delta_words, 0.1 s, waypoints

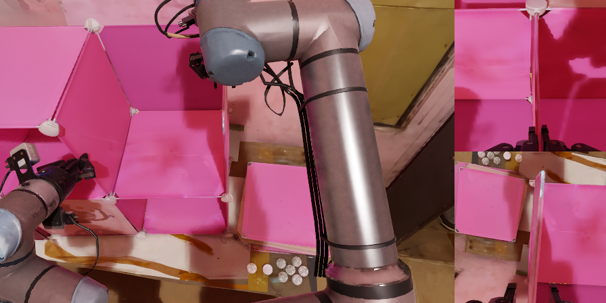R -7 461 485, 3 97 26, -100 3 0, 36. L -365 607 364, -1 57 82, -100 0 -1, 6. Camera 1187, 0 84 54, 100 0 0

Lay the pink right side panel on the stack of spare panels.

R left 2 down 13 away 5 tipaway 0 open 1 L right 1 tipaway 0 close 6
